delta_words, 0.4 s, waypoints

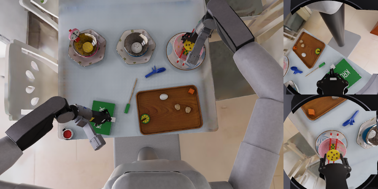R 226 895 377, -7 100 5, -92 -8 38, 59. L -147 935 33, 49 87 -8, -72 35 -61, 0. Camera 1012, 0 99 15, 100 0 0

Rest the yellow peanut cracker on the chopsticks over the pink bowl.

R left 2 down 6 tipaway 1 close 41 L right 2 up 2 away 1 tipaway 0
